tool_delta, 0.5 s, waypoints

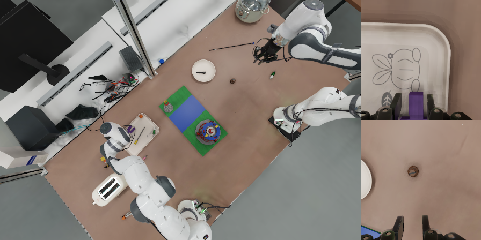R 469 833 473, -10 99 -11, 92 5 -40, 25. L -432 1160 52, -3 100 -6, -77 1 64, 32. Camera 1181, 0 99 14, 100 0 0

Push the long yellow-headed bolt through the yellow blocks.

R500500500500500500499 L500501501498499501501
